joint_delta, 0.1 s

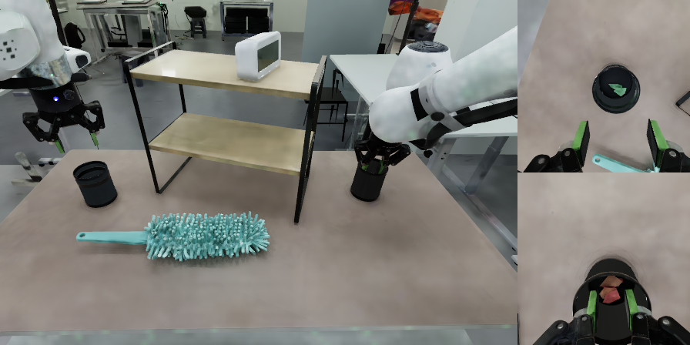R joints 31 -2 -24 -136 -7 146 26, 545 -344 225, 22 -4 -98, -19 -98 0, 33. L joints -18 -17 12 -134 13 127 -40, 502 386 324, 19 10 -98, 49 -87 0, 65. Camera -74 -9 674, 80 -3 -60, -3 -100 2

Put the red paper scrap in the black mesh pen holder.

R499484503503492481506501
